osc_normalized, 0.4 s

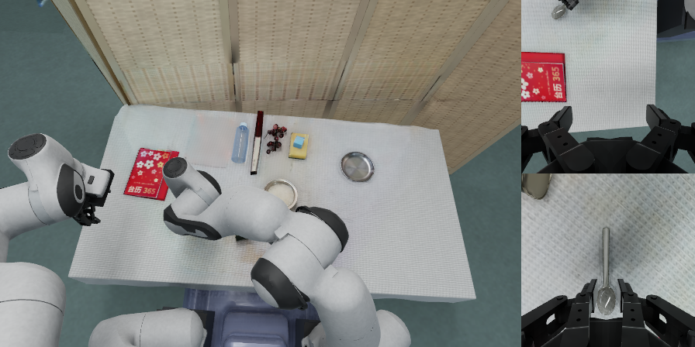R 416 254 60, -1 -1 -100, -64 77 0, 24. L 318 468 303, -3 0 -100, -100 2 3, 85. Camera 67 6 1162, 42 2 -91, 8 -100 2

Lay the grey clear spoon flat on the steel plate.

[0.008, -0.011, -0.121, 0.000, 0.000, 0.000, 0.43, 0.000, 0.000, 0.000, 0.000, 0.000, 0.000, -1.00]
